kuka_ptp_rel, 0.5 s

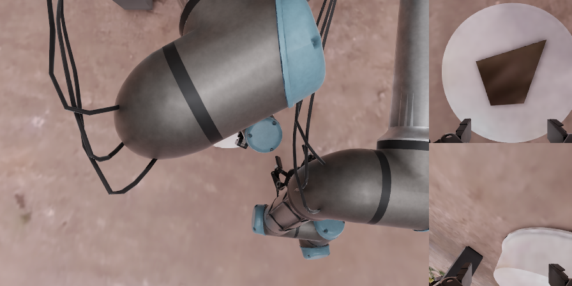R joints -96 -14 73 -98 -103 138, -480 -251 142, 78 13 -62, -47 78 -42, 88. L joints 298 -37 120 -173 -90 -39, -370 -111 220, 0 0 -100, 92 -39 0, 88. Camera -247 -4 1282, -18 -1 -98, 1 -100 1

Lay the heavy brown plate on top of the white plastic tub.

L: PTP_REL {A1 0.03, A2 0.18, A3 -0.04, A4 -0.14, A5 0.00, A6 0.03}
